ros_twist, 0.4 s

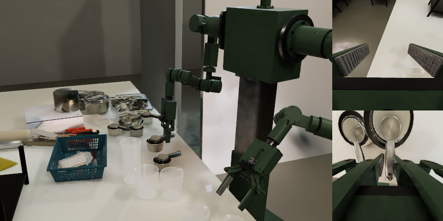R 349 -309 106, 5 -1 -100, -12 -99 0, 18. L 584 421 239, 74 2 -68, 1 -100 -1, 85. Base. Camera 1219 1085 862, -50 -80 -34, -85 53 0

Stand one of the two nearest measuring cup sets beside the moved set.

right_twist: {linear: {x: -0.001, y: 0.001, z: -0.048}, angular: {x: 0.00, y: 0.00, z: 0.00}}
right_gripper: {position: 0.000}
left_twist: {linear: {x: 0.000, y: 0.000, z: 0.000}, angular: {x: 0.00, y: 0.00, z: 0.00}}
left_gripper: {position: 0.085}
cmd_vel: {linear: {x: 0.000, y: 0.000}, angular: {z: 0.000}}
